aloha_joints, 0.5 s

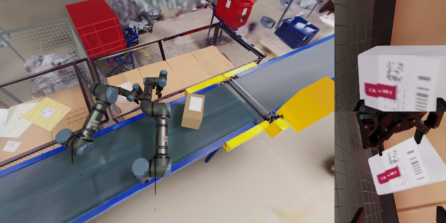R joints -69 -169 -23 -94 105 -106, 790 -77 270, -35 14 -93, 79 57 -21, 88. L joints -96 -156 -76 -39 71 207, 703 14 163, -5 -33 -94, 54 79 -30, 88. Camera -150 -550 1628, 50 19 -85, 35 -94 0
[-1.667, -2.729, -1.318, -0.681, 1.237, 3.620, 1.00, -1.210, -2.956, -0.408, -1.645, 1.827, -1.848, 1.00]

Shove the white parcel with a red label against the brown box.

[-1.813, -2.986, -0.735, -1.034, 1.492, 3.601, 1.00, -1.333, -2.578, -0.727, -1.616, 2.025, -1.854, 1.00]
